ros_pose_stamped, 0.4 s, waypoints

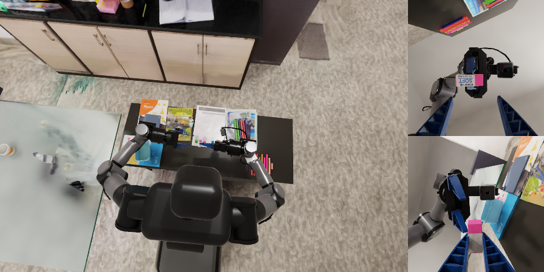R 344 -18 202, 9 99 -9, 36 -12 -92, 16. L 353 45 222, -1 -98 -21, 92 -9 37, 55. Camera 63 -47 1266, 30 2 -95, 10 -100 1
right_pose: {position: {x: 0.3441, y: -0.0176, z: 0.2023}, orientation: {x: -0.731, y: -0.107, z: -0.157, w: 0.655}}
right_gripper: {position: 0.0158}
left_pose: {position: {x: 0.3528, y: 0.0446, z: 0.2225}, orientation: {x: 0.648, y: 0.430, z: -0.351, w: 0.521}}
left_gripper: {position: 0.0545}

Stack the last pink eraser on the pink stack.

right_pose: {position: {x: 0.3496, y: -0.0183, z: 0.2082}, orientation: {x: -0.712, y: -0.101, z: -0.167, w: 0.674}}
right_gripper: {position: 0.0090}
left_pose: {position: {x: 0.3527, y: 0.0446, z: 0.2225}, orientation: {x: 0.649, y: 0.430, z: -0.350, w: 0.521}}
left_gripper: {position: 0.0544}
